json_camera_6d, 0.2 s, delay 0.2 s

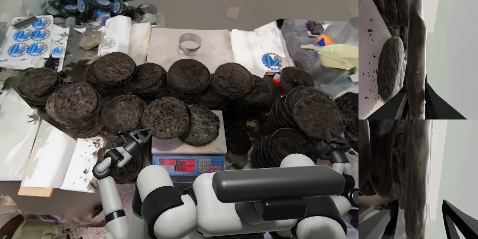R 599 61 879, -1 -79 61, 5 -61 -79, 51. L -114 45 881, 66 -59 47, 10 -55 -83, 17. Camera 1079, 5 -50 -87
{"right": {"position": [0.599, 0.061, 0.879], "rotation": [-0.999, -0.018, -0.047, 0.048, -0.607, -0.794], "gripper": 0.051}, "left": {"position": [-0.114, 0.045, 0.881], "rotation": [-0.749, -0.591, 0.299, 0.101, -0.548, -0.830], "gripper": 0.017}}

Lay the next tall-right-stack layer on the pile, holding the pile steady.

{"right": {"position": [0.601, 0.063, 0.883], "rotation": [-0.999, -0.027, -0.043, 0.051, -0.609, -0.791], "gripper": 0.000}, "left": {"position": [-0.012, 0.052, 0.903], "rotation": [-0.628, -0.688, 0.364, 0.150, -0.566, -0.811], "gripper": 0.000}}
